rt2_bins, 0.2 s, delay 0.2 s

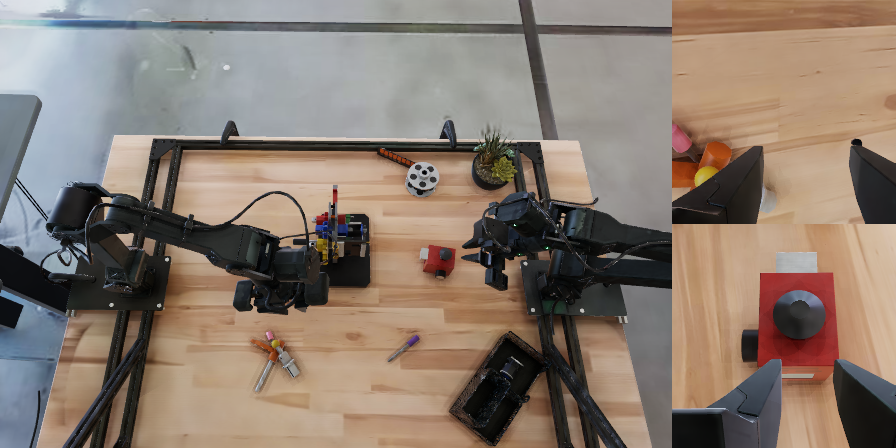R 53 -259 98, 10 61 -79, 99 -16 0, 21. L -71 105 89, -21 -28 -94, 2 -96 28, 35. Camera -300 14 1030, 41 1 -91, 1 -100 0

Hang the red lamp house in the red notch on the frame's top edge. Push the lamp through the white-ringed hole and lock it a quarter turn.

0 128 128 128 128 128 128 188 120 127 125 136 126 138 143
